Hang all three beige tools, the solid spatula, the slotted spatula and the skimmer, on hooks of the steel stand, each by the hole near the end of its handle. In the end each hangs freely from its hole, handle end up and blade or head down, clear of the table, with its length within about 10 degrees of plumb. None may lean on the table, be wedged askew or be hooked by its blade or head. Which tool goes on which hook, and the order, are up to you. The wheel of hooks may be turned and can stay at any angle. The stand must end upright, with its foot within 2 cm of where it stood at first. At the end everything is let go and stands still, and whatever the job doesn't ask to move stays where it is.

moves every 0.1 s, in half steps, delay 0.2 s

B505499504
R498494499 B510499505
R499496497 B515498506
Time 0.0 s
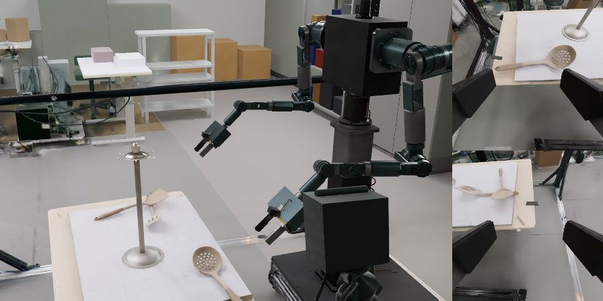C520 R470703795432569474468504595080e599658843 L528702602429567477469501595080e663658640 E500547

B518497507
B519497508
B519497508
B519497508
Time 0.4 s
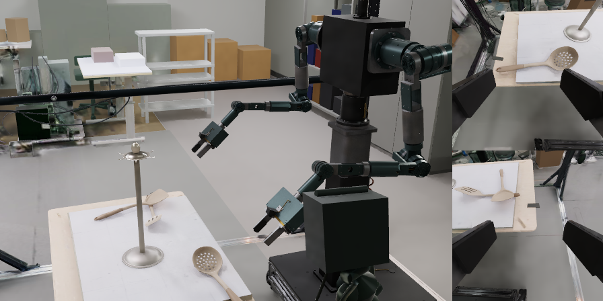C520 R465703792432569473467504594080e595658842 L527702600430567476468501595080e661658640 E500547

B519497508
B519497508
B519497508
B519497507
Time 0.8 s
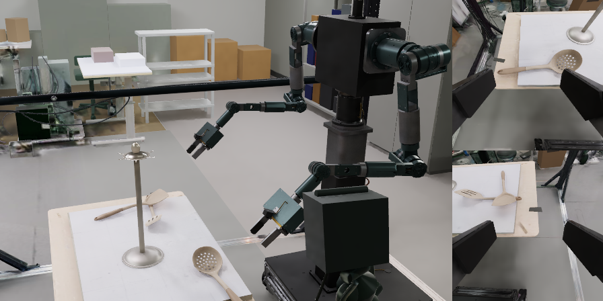C520 R460703788433569472466504594080e589658840 L524702597430567475467501594080e658658639 E500547

B519497508
B520497508
B520497508
B520497508
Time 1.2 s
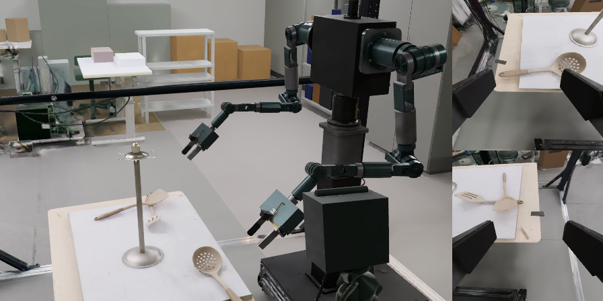C520 R455703784433569471464504593080e583658839 L522702595430567474465501594080e655658638 E500547

B519497507
B519497507
B519497508
B519497508
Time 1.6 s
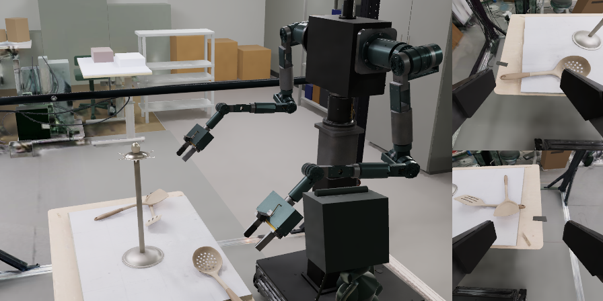C520 R449703781434569470463504593080e576658837 L519702592431567473464501593080e651658638 E500547

B519497508
B519497508
B519497508
B519497508
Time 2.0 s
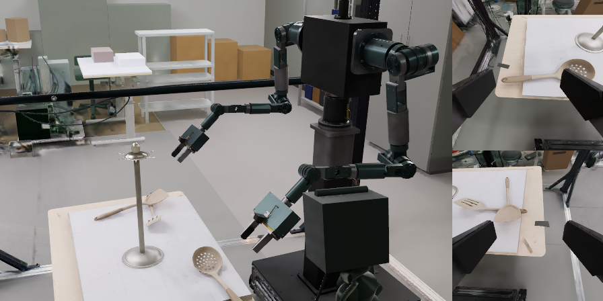C520 R444703777434569469462504592080e570658835 L517702589431567472463501593080e648658637 E500547

B519497508
B520497508
B520497507
B520497507
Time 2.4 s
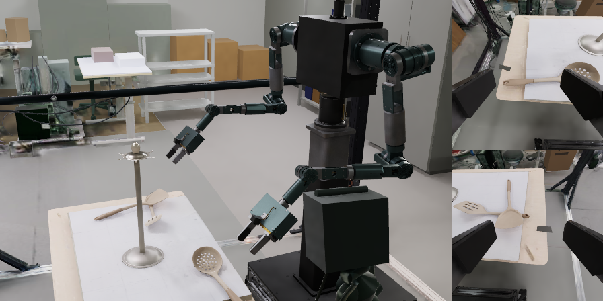C520 R439703773435569468460504592080e564658833 L514702587432567470461501592080e645658636 E500547

B519497508
B519497508
B519497508
B519497508
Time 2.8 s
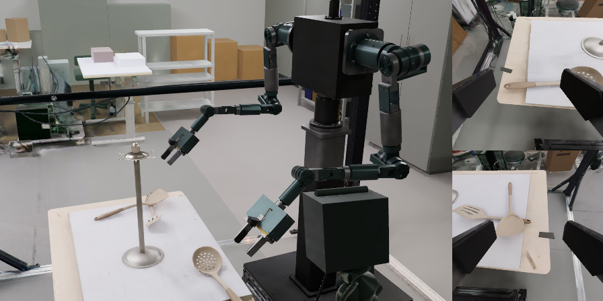C520 R433703769435569467459504591080e558658831 L512702584432567469460501592080e642658635 E500547

B519497508
B519496508
B519496508
B519496507
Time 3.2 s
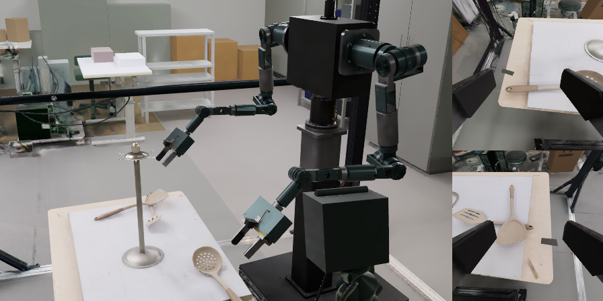C520 R428703765436569466457504590080e552658829 L510702581433567468458501591080e639658634 E500547

B519497507
B519497508
B519497508
B519497508
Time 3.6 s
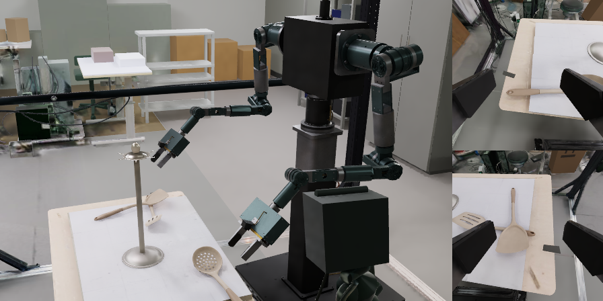C520 R423703761436569465456504590080e546658827 L507702578433567467457501590080e636658634 E500547

B520497508
B520497508
B520497508
B519497508
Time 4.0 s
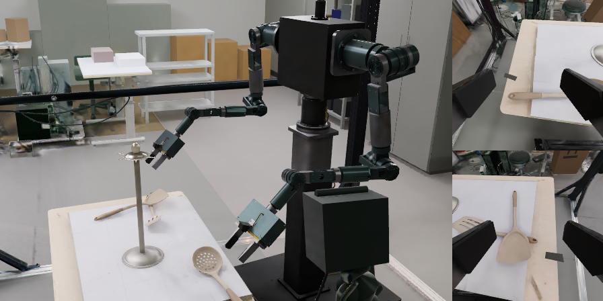C520 R418703757437569464455504589080e540658824 L505702575434567466456501590080e633658633 E500547

B519497508
B519498507
B519498508
B519498508
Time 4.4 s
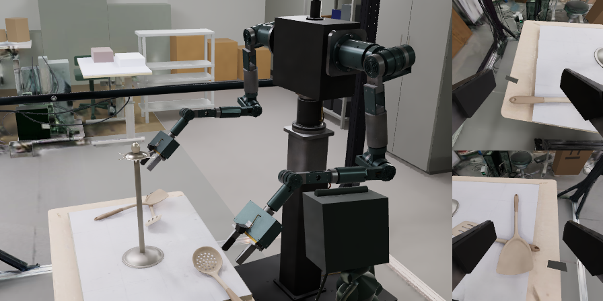C520 R413703752437569463453504588080e534658822 L503702572434567465454501589080e630658632 E500547

B519498508
B519498508
B520498508
B520498508
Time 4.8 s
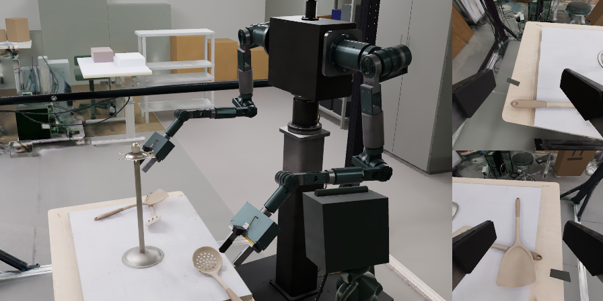C520 R408703748438569462452504588080e528658819 L501702569435567464453501588080e627658631 E500547

B520498507
B520498507
B519498508
B519498508
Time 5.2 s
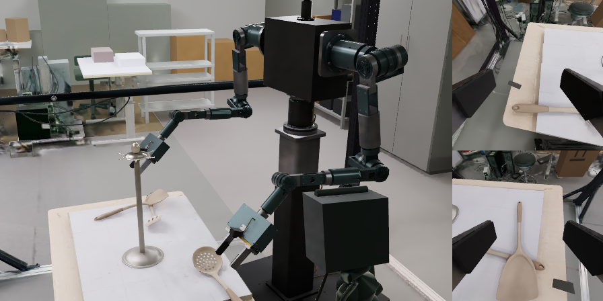C520 R403703744438569462451504587080e522658817 L498702566435567463452501587080e623658630 E500547

B519498508
B519498508
B519498508
B519498508
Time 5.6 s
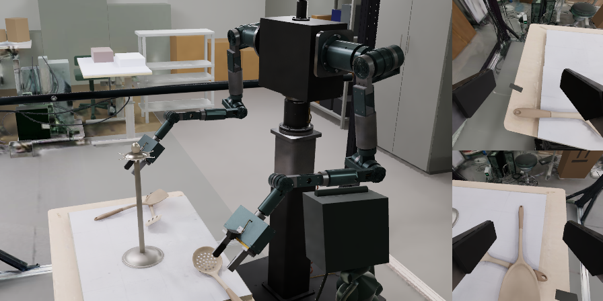C520 R399703739439569461449504586080e516658814 L496702563436567462450501587080e620658628 E500547

B519498508
B520498508
B520498508
B520498507
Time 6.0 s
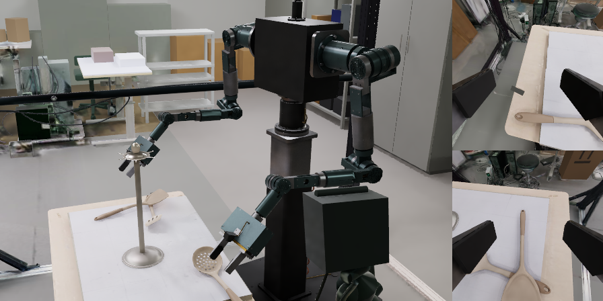C520 R394703734440569460448504585080e510658811 L495702560436567461449501586080e617658627 E500547

B519498507
B519498508
B519498508
B519498508
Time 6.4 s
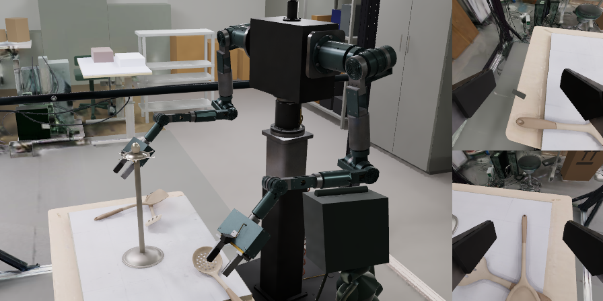C520 R389703730440569459447504585080e504658808 L492702557437567460448501585080e614658626 E500547

B519498508
B519498508
B520498507
B520498507
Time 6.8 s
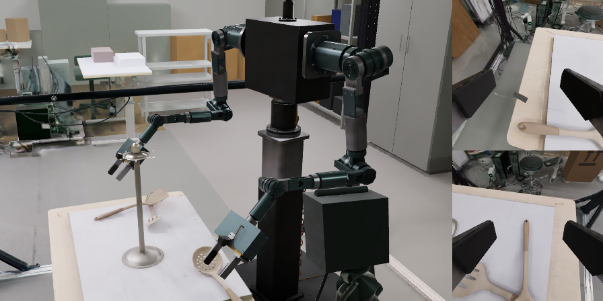C520 R385703725441569458445504584080e499658805 L491702554438567459446501584080e611658625 E500547

B520498508
B520498508
B519498508
B519498508
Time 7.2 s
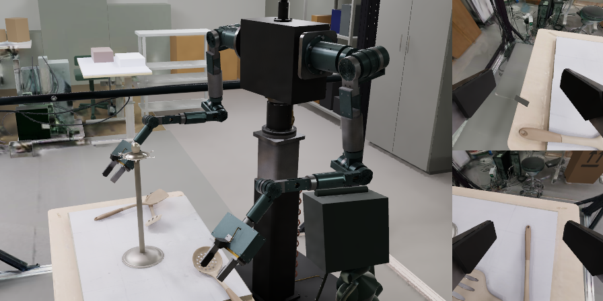C520 R380703720441569457444504583080e493658802 L489702551438567459445501584080e608658623 E500547

B519498508
B519498508
B519498508
B519498508
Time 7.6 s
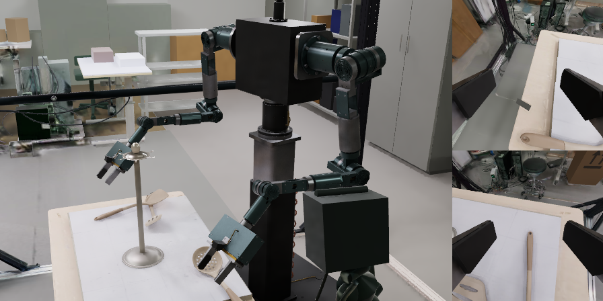C520 R376703715442569456443504582080e487658799 L487702547439567458444501583080e606658622 E500547

B519498508
B520498507
B520498507
B520498508
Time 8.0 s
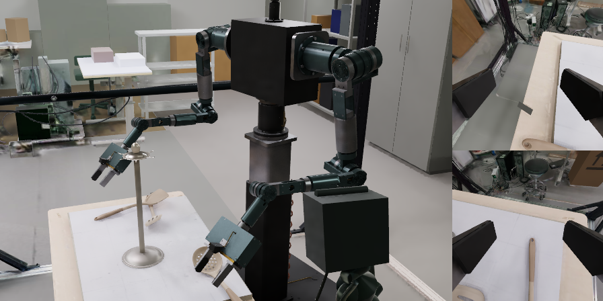C520 R372703710443569455442504581080e482658796 L485702544439567457443501582080e603658620 E500547

B520497508
B519497508
B519497508
B519498507
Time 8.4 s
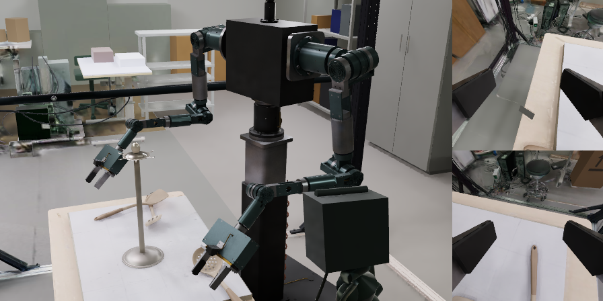C520 R367703705443569454440504580080e476658792 L483702541440567456441501581080e600658619 E500547

B519498508
B520498508
B520498508
B520498508
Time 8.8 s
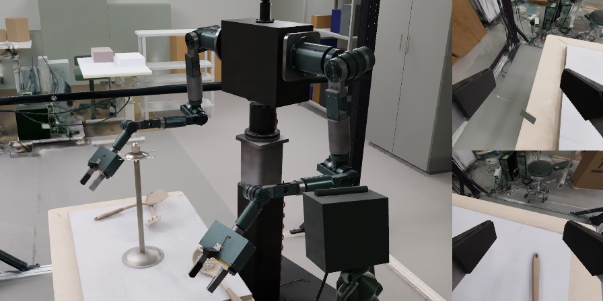C520 R363703700444569454439504579080e471658789 L482702538441567455440501580080e597658617 E500547

B520498508
B519498508
B519498508
B519498508
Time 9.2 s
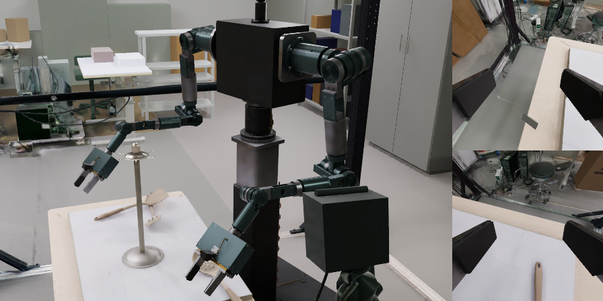C520 R359703695445569453438504578080e465658785 L480702534441567454439501579080e594658616 E500547

B519498507
B519498508
B519498508
B515498505
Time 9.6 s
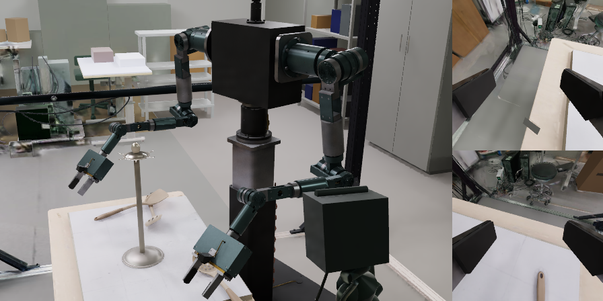C520 R355703690446569452437504577080e460658782 L479702531442567453438501578080e591658614 E500547

B510499503
B505499502
hold
hold
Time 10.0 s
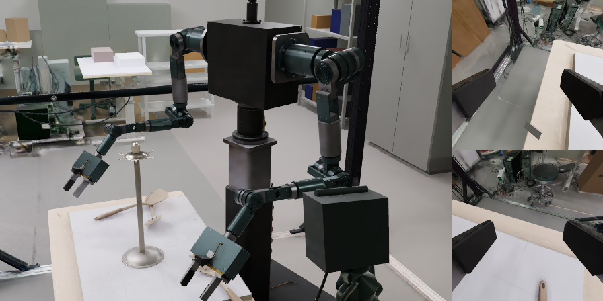C520 R353703687446569451436504577080e457658779 L477702529443567453437501578080e589658613 E500547

hold
R497500513501500498463
R496502527503502497463
R500522554513504487484
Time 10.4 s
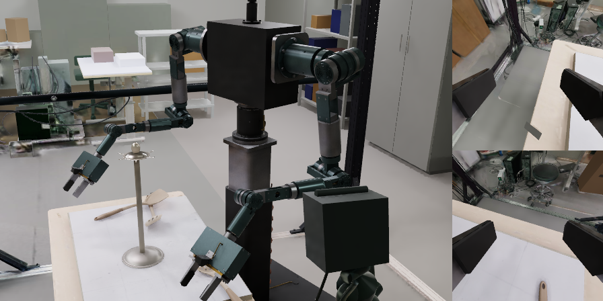C520 R353702687446569451436505577059e456658780 L478702529443567453437501578080e589658613 E500547

R507540575524504476500
R522552582536506462500
R540562584543510450500
R551552564541510449500
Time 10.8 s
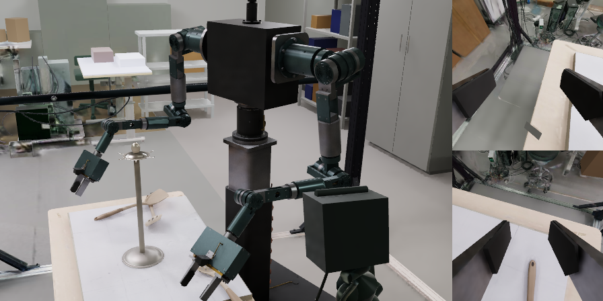C520 R356711702461586467439502579044e451658779 L478702529443567453437501578080e589658613 E500547

R559542545539508449500
R555534524529506457500
R548526513521504468500
R529522503512502482500
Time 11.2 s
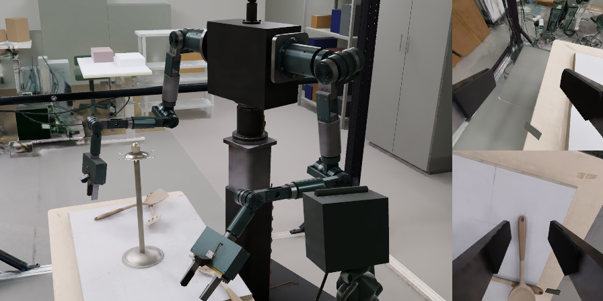C520 R368722714495600497445500584044e440656771 L478702529443567453437501578080e589658613 E500547

R512520494503502493500
R505510497
hold
hold
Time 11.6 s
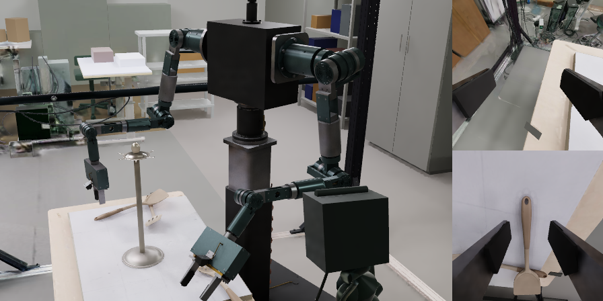C520 R373725715505600503446500584044e437655766 L478702529443567453437501578080e589658613 E500547

hold
R501512498
R501524498
R505550497499498502500
R509570495499498504500
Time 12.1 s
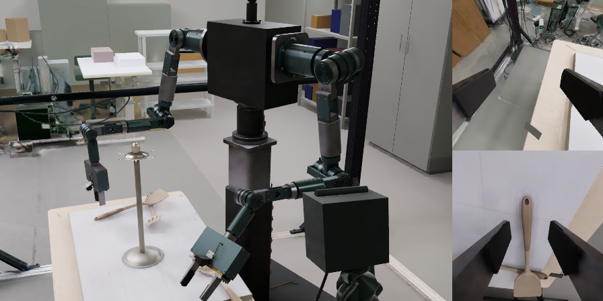C520 R373728715505600502447501585044e438655766 L478702529443567452437501578080e589658613 E500547

R511564499
R506550499
R501528498
R503512500
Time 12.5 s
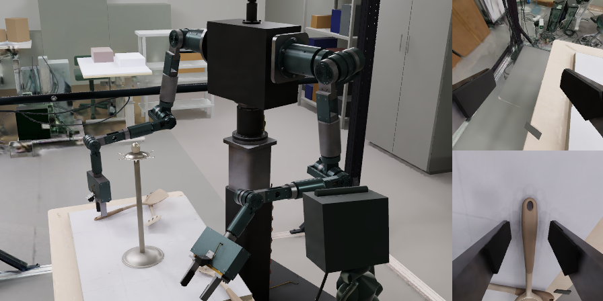C520 R374741714503600502446500584044e439655765 L478702529443567452437501578080e589658613 E500547

R500506500
hold
hold
hold
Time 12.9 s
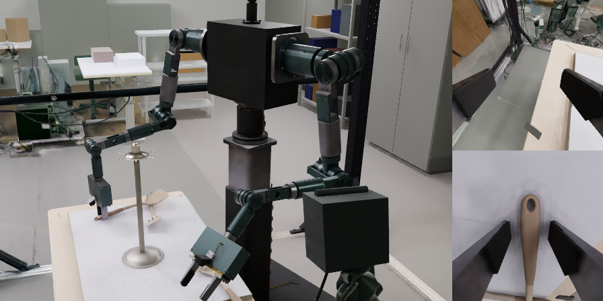C520 R374743714503600502446500584044e439655765 L478702529443567452437501578080e589658613 E500547

R498500499500500500460
R500500500500500500460
R501500498500500500478
R500500500500500500479
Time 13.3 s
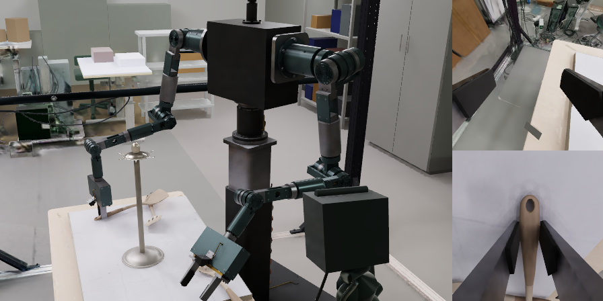C520 R374743714503600502446500584021e439655765 L478702529443567452437501578080e589658613 E500547

R500500500500500500479
R500486500
R497472503
R492444504497500503490
R486420504496500505490
R469394491488492518490
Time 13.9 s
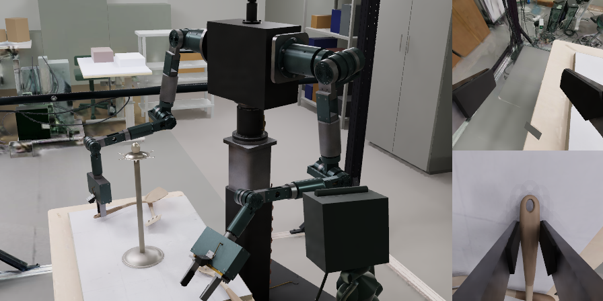C520 R374736713502600501446500584021e439656767 L478702529443567452437501578080e589658613 E500547

R458380479480486528490
R460380467475474531490
R461380453470462537490
R476386440465458536490
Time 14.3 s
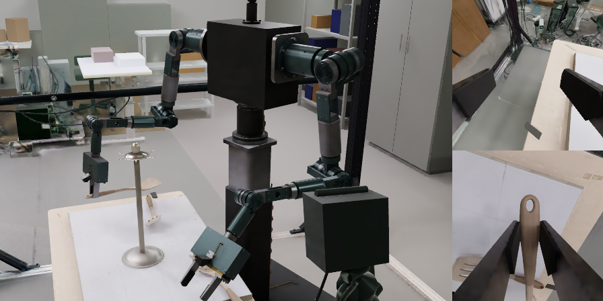C520 R366711708486598486436502577021e441656774 L478702529443567452437501577080e589658613 E500547

R490388433461454533490
R508394429458452530490
R521396427456454526490
R539400429454454519490
